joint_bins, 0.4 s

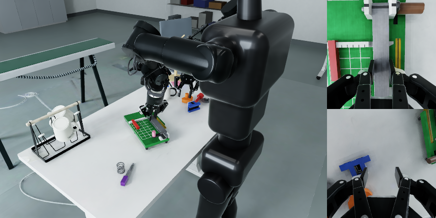R joints 78 -37 -21 75 13 24 -40, 334 -200 85, -6 37 -93, 67 71 23, 58. L joints -92 -2 35 -74 28 -16 30, 372 25 56, 26 -13 -96, -46 -89 0, 27. Camera -257 801 704, 50 -69 -52, -81 -59 0

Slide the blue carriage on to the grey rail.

160 173 59 73 165 202 115 169 128 128 128 128 128 128 128 78
